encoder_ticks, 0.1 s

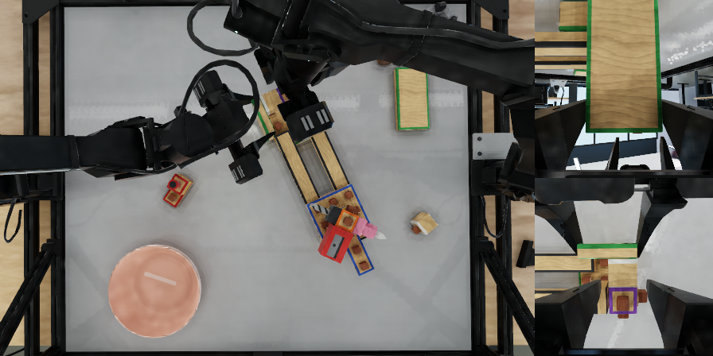R joints -21 122 114 -71 -11 136, 139 -18 152, -11 23 -97, 92 40 -1, 44. L joints 9 103 46 25 -14 -8, 108 7 108, 36 -79 -50, 91 41 1, 63. Camera -5 -6 716, 1 1 -100, -1 -100 -1
1805,3435,3347,1240,1923,3591,44,2154,3220,2568,2334,1893,1960,63

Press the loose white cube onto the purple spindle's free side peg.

1805,3437,3369,1216,1925,3589,46,2154,3220,2568,2334,1893,1960,22
